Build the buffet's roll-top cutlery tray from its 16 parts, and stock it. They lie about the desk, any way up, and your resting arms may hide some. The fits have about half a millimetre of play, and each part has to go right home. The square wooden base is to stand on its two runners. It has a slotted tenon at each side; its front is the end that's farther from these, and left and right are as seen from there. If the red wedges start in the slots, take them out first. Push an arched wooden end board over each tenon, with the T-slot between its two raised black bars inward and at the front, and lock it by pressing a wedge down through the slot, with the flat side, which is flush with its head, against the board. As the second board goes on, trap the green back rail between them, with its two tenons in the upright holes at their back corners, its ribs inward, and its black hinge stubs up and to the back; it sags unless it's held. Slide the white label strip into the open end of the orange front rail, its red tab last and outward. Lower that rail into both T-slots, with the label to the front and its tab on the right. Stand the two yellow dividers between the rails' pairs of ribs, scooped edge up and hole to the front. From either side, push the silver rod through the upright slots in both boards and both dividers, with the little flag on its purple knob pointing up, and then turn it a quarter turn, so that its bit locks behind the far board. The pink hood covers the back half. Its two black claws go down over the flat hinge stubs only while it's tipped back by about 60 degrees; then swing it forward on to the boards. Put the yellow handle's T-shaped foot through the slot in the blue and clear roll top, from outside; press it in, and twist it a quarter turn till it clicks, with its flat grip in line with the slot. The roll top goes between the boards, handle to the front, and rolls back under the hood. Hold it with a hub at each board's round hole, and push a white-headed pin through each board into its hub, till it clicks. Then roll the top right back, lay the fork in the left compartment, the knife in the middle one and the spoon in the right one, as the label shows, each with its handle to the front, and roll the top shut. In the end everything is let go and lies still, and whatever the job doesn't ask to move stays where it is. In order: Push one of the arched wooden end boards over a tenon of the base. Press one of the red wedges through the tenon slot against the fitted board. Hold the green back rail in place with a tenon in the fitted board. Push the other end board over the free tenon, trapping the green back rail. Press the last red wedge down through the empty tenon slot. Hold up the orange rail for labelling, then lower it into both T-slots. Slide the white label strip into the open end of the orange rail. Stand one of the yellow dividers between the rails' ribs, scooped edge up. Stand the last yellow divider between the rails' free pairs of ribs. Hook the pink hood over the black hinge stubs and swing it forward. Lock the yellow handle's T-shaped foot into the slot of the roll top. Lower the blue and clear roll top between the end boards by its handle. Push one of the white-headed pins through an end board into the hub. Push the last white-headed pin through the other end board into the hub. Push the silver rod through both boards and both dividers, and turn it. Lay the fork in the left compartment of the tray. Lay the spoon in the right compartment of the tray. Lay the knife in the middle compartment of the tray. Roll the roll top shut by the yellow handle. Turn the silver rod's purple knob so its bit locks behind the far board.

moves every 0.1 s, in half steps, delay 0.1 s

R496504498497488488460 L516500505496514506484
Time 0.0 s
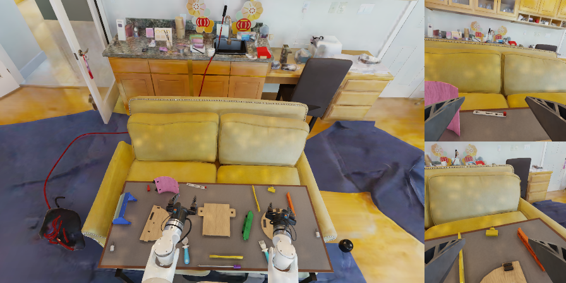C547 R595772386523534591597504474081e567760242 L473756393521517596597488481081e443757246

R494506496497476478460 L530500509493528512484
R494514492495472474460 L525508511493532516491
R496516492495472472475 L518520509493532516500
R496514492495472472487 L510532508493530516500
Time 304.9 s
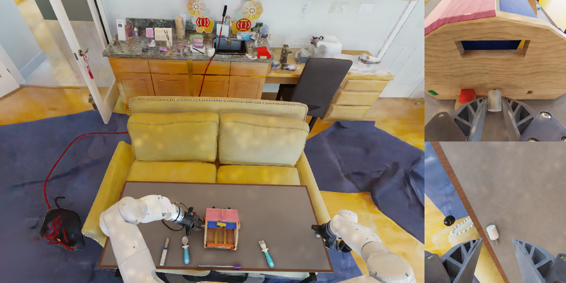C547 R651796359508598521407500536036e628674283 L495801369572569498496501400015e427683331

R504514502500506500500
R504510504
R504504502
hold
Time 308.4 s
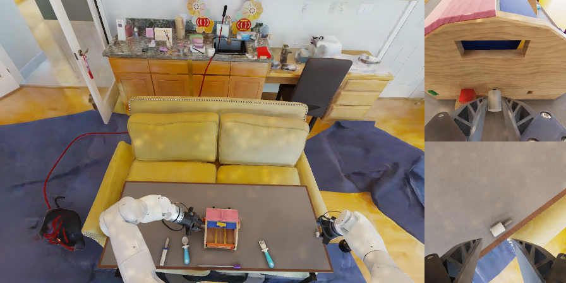C547 R653795359502598522559481579036e632685277 L495801369572569498496501400015e427683331

R498500498502536510500
R502500498502538510500
R500500500502538510500
R500500500500538510500
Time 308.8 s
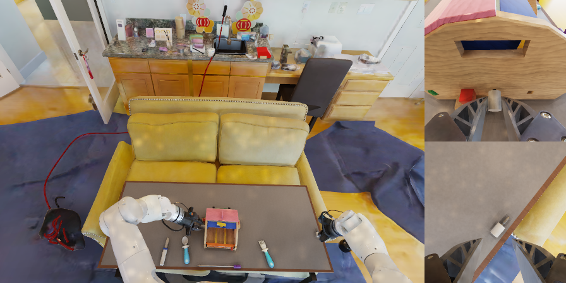C547 R653795359501597523579485559036e632686275 L495801369572569498496501400015e427683331

R502500498500536510500
R502500498502536508500e503516486
R502500498502538508500e503518484
R498500498502538510500
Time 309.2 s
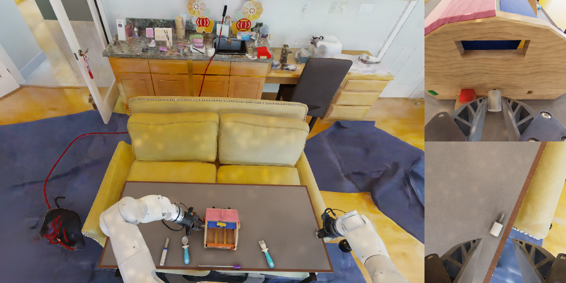C547 R653794358501597524593490535036e632688274 L495801369572569498496501400015e427683331

R500500500502536510500
R500500498502536510500
R502500498502538510500
R500508498502526508500
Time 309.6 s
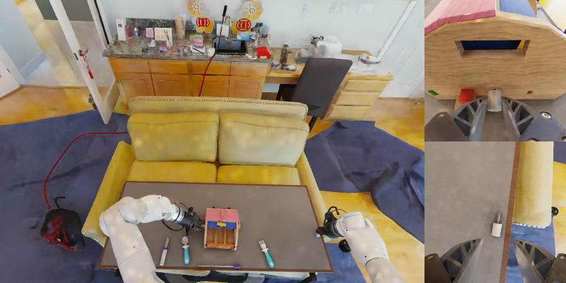C547 R653794359501597525600497508036e633690272 L495801369572569498496501400015e427683331

R500514500500512504500
R504516500498508502500
R504516504500508500500
R506518500500508500500
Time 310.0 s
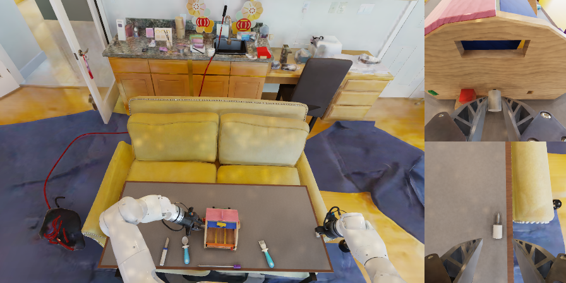C547 R653796360501596526600500497036e632690273 L495801369572569498496501400015e427683331

R502512498
R502506498
R502504498
R502504498
